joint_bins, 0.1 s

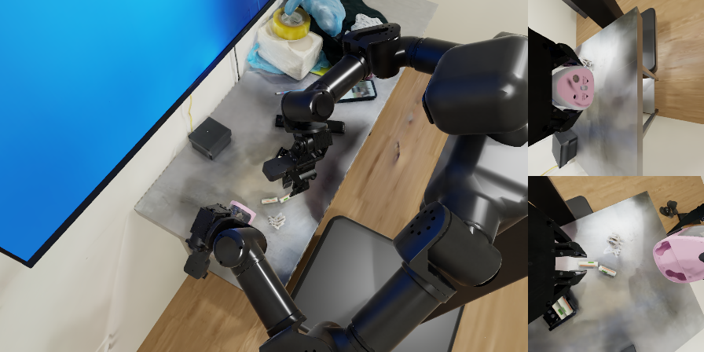R joints -71 -12 87 -89 -112 69 -42, 370 76 55, 11 21 -97, 88 -48 0, 26. L joints -25 53 -28 -102 178 -28 83, 443 260 90, -1 -51 -86, 100 0 -1, 77. Camera 174 574 1059, 25 -43 -87, -87 -50 0

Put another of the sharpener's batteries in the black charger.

129 129 129 129 133 127 131 64 128 128 128 128 128 128 128 149
